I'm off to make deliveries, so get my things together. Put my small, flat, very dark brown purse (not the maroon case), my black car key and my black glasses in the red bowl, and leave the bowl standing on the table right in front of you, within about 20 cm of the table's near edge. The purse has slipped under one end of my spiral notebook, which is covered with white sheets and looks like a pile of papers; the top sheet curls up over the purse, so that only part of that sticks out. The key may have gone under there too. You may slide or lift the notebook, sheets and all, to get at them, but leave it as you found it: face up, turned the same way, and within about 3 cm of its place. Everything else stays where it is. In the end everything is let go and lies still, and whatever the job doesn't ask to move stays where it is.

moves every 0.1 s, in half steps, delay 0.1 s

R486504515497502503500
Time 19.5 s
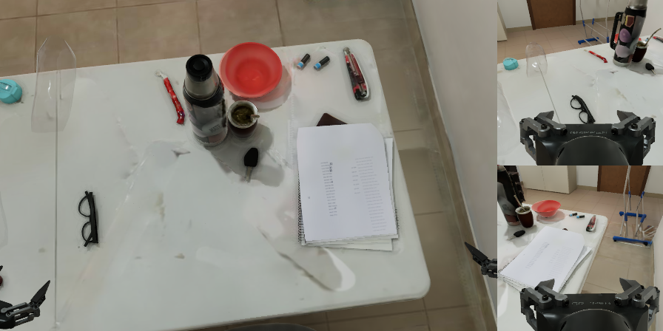C570 R618744305462558572588499547102e608713172 L389744282523557579596499473102e427714154

R471508532495506505500
R445508554494508507493
R428510568493510511493
R414512583490510514490e568476539
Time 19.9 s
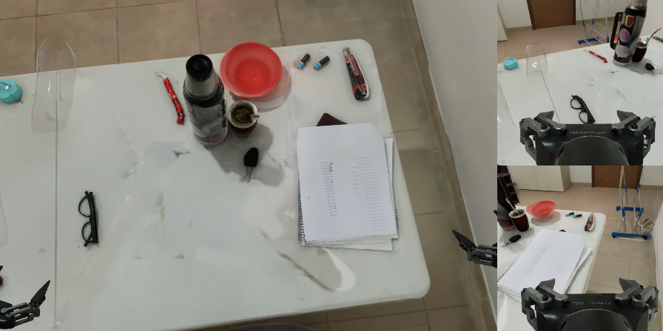C570 R611747313465560571591505541099e610714176 L389744282523557579596499473102e427714154

R408514590490512514494e640406543
R404530580483508510491
R401538579480510511494e611438606
R404530580484510512491
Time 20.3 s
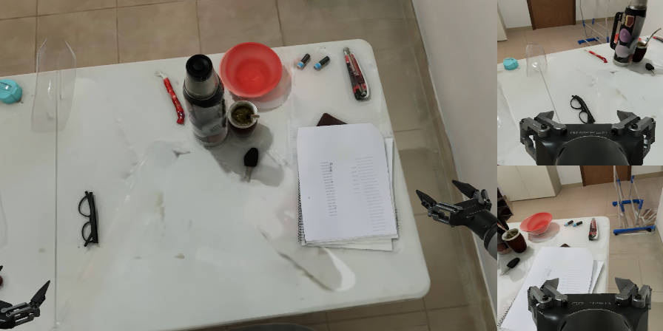C570 R594749332465562571594519530088e628705189 L389744282523557579596499473102e427714154

R410526584487510511494
R410522590486512513491e517520633
R412518591488512513494e496530631
R414518591489512512491
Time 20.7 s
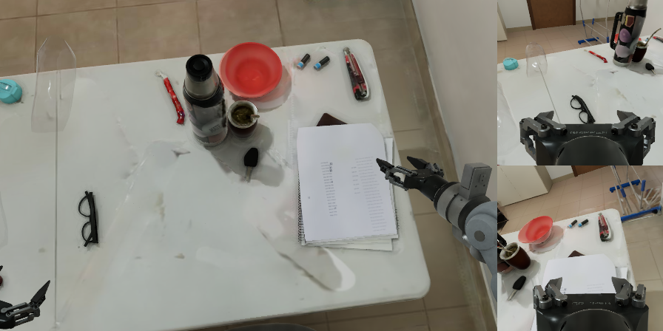C570 R576755349466566567594531517078e635707214 L389744282523557579596499473102e427714154

R409518594488512513494
R407516595490514516491e436552618
R411516595488514513493
R410518592488514515491
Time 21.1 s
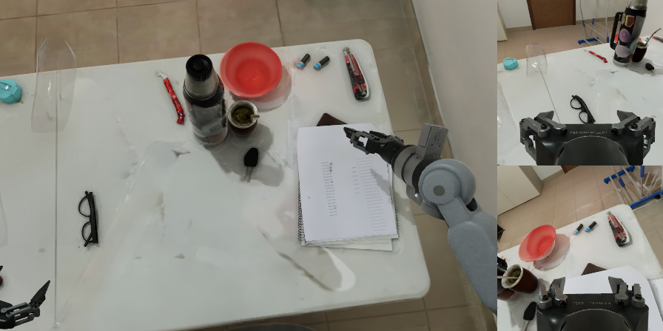C570 R558759368467568565591540504068e624717238 L389744282523557579596499473102e427714154

R407516593488514515494
R410520592488514515491e423506606
R409518594488514515494e429488605
R422526591486516513491
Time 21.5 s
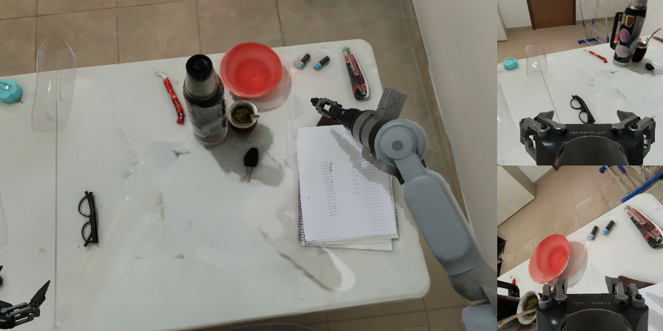C570 R540762386465570562586551491058e606723258 L389744282523557579596499473102e427714154

R419528588486516515493
R436542572490510508500e437472576
R455554563e460464564
R480552544
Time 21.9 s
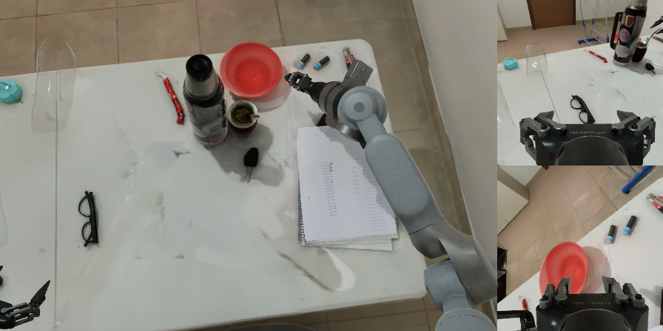C570 R524768403464571560580556481051e591720275 L389744282523557579596499473102e427714154

R489542528
R495520513
R499506504e506490508
Re509492504
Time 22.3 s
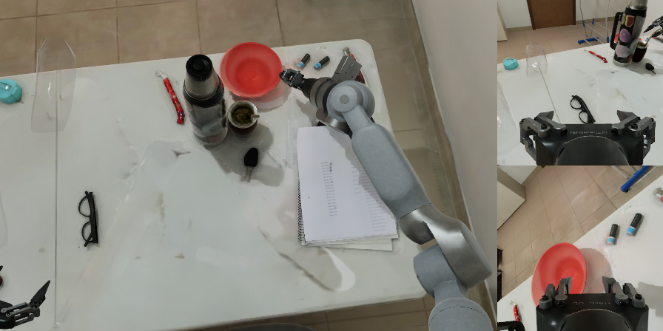C570 R522775408465572560581556480050e587717280 L389744282523557579596499473102e427714154

R503500503
hold
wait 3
R491512510
R483524518
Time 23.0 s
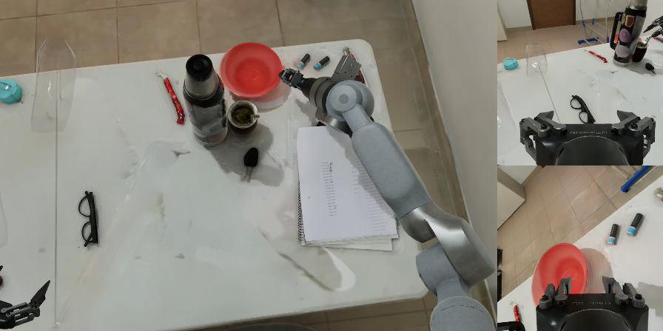C570 R522775408465572560581555480050e587715281 L389744282523557579596499473102e427714154

R474540526
R473548532e459472539
R480544528e464468536
R491536525
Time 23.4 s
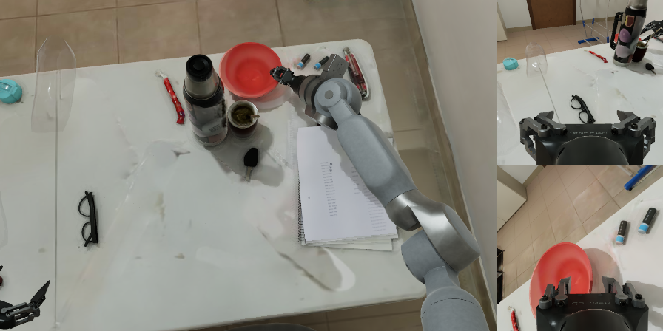C570 R516782414465572560580556480050e580712287 L389744282523557579596499473102e427714154

R495528519
R494524515
R498514508500500500460
R499504502500500500460
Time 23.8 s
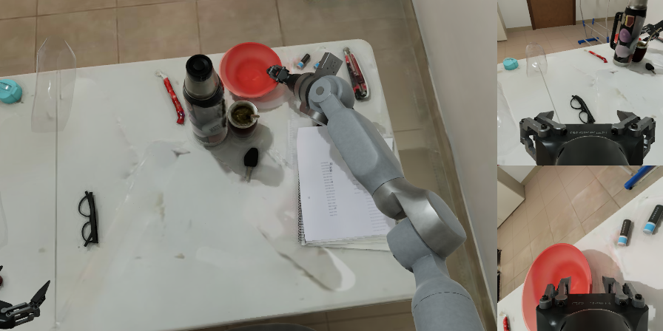C570 R515787418465572560581556480045e574708291 L389744282523557579596499473102e427714154

R502502501500500500462
R500500500500500500480
R500500500500500500494
hold
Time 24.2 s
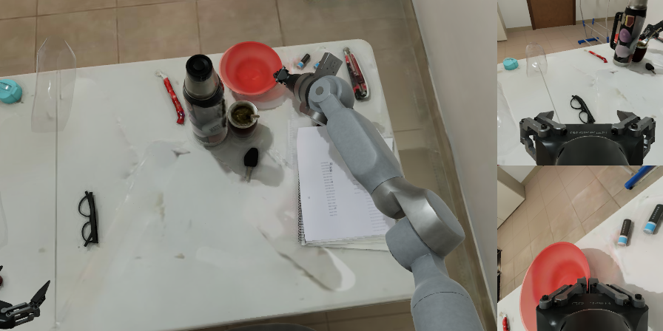C570 R515787418465572560581556480004e573708291 L389744282523557579596499473102e427714154

hold
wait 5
R516482502502498499497
R530464504
R560446493504496501497
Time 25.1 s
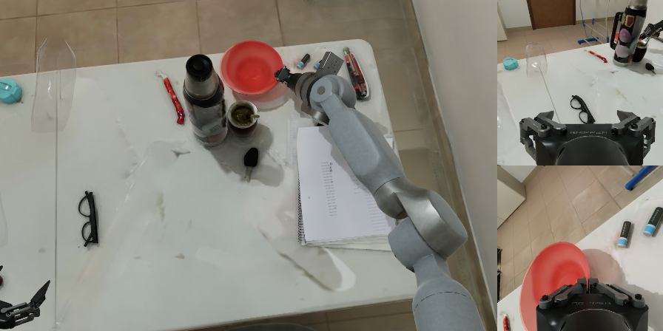C570 R517785418465572560581555481004e576708290 L389744282523557579596499473102e427714154

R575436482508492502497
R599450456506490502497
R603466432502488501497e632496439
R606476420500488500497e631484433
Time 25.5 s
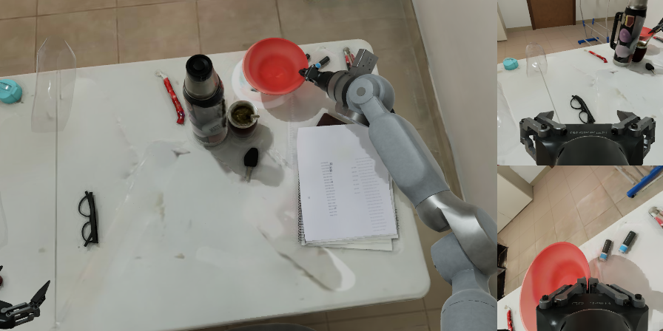C570 R533775412461570560582556487004e596709283 L389744282523557579596499473102e427714154

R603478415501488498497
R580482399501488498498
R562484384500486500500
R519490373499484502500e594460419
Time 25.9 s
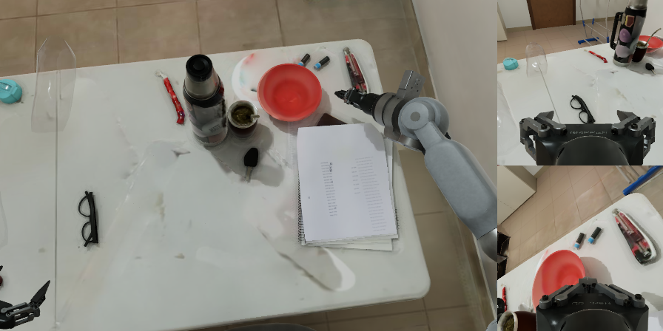C570 R553771393457570557583556494000e619705268 L389744282523557579596499473102e427714154

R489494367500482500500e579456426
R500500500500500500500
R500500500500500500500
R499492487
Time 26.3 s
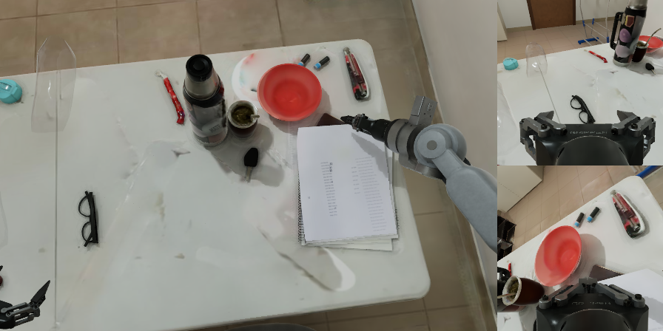C570 R554770380453570554583556499000e630701259 L389744282523557579596499473102e427714154

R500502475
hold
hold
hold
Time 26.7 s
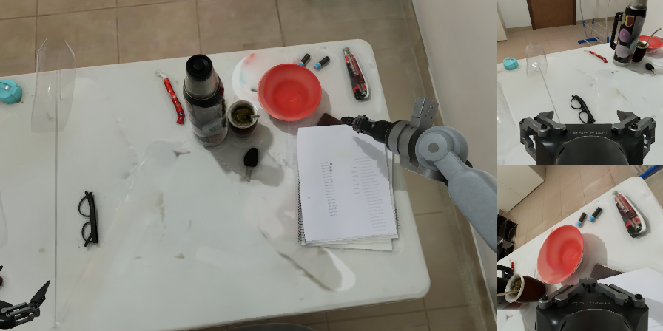C570 R554770378453570554583556500000e631700258 L389744282523557579596499473102e427714154

hold
R495506513500500500514
R489510526498500499509
R480516544496500499524
R478520560496500499518e459498562
R473524570496500499533e450494572
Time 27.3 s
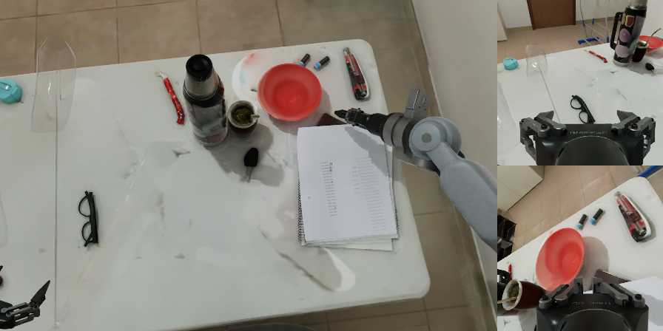C570 R551772384453571553583556499018e626702264 L389744282523557579596499473102e427714154

R476528574496502499525
R470540567496502499518
R466552557498500499507
R470550542e446494550
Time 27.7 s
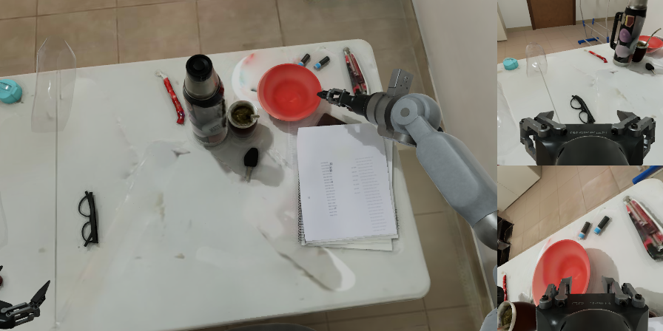C570 R545778398453571552583556498049e614702277 L389744282523557579596499473102e427714154

R480542528e458488541
R492532523
R489524518
R496514509499502498460
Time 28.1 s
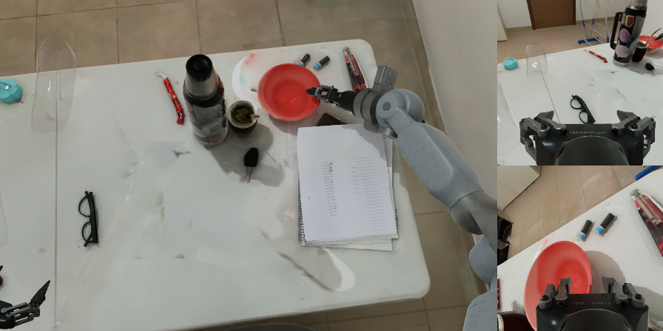C570 R540786403453572551583556498050e606702284 L389744282523557579596499473102e427714154

R499504504501500498460
R499500502500500500461
R501500502500500500480
R499500502500500500494
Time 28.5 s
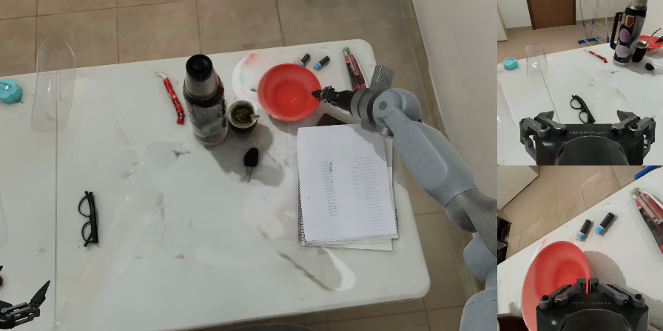C570 R540787404453572551583555498004e604702285 L389744282523557579596499473102e427714154

hold
hold
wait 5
R506476502498500499498
R514454502496498499498
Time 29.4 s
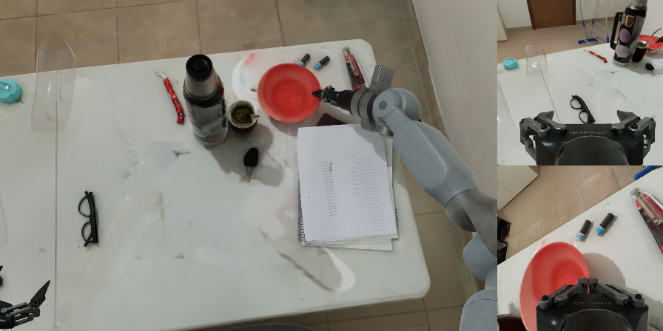C570 R540787404454573551583555497003e605701285 L389744282523557579596499473102e427714154

R526418494494498500498
R536400482492496500498
R539422440498492501498e589454459
R539456399501492502498e610458430
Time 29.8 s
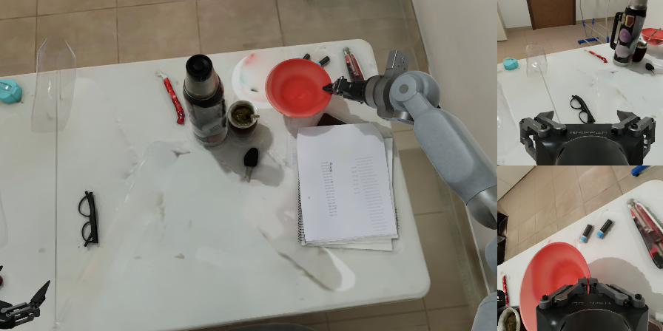C570 R545772400452575546583555497003e613696282 L389744282523557579596499473102e427714154

R532494362499490498498
R513498357499488498498
R479498358500486500498
R462500362500488500498
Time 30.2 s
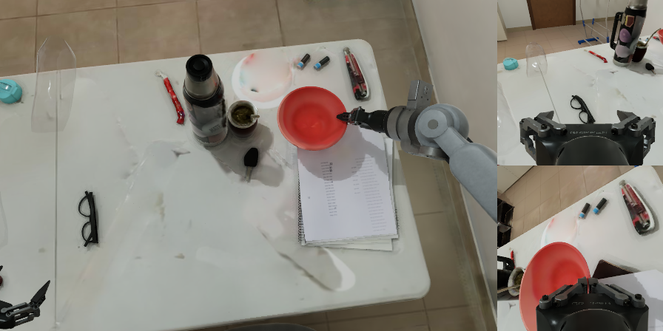C570 R551769375450575543584555502003e632689267 L389744282523557579596499473102e427714154

R440506364499488502498
R431508370499488502498
R428510372498488499498
R428508373498488499498
